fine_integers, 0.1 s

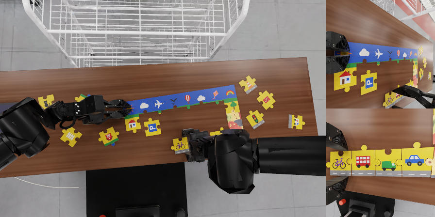R 272 -189 56, 1 12 -99, -99 -10 -2, 52. L 411 4 58, 8 -78 -63, -99 -10 -1, 6. Camera 301 -30 929, 12 -10 -99, -7 -99 9
27221,-18869,5590,-22629,20343,1165,5199,41143,445,5849,17840,-16185,8626,574

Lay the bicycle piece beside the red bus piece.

27248,-18798,5395,-22630,20359,1146,4128,40894,859,5169,17998,-16217,8418,500
